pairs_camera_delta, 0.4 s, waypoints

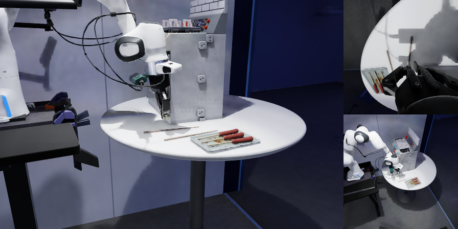R -27 6 1027, 13 94 30, -28 -26 93, 20. Camera 367, 0 -96 -29

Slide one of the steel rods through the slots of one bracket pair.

position x=+13 y=+42 z=+19 rotation rx=+1.4 ry=+0.7 rz=-2.5 grip=+1
